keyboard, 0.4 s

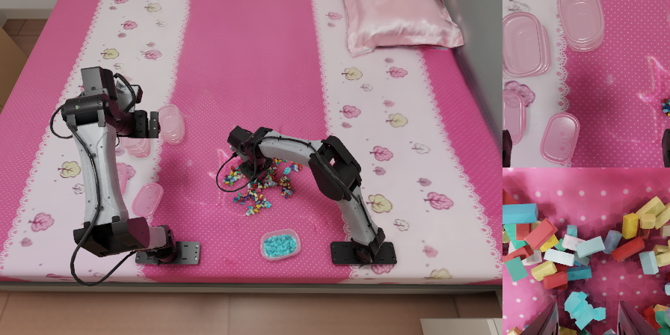R 7 939 462, -5 100 7, 73 -2 68, 39. L -309 648 459, 2 88 47, 100 -2 -1, 98. Camera 966, 0 89 46, 100 1 0

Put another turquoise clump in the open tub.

R> d2 f3 w4 i1 q25 j3
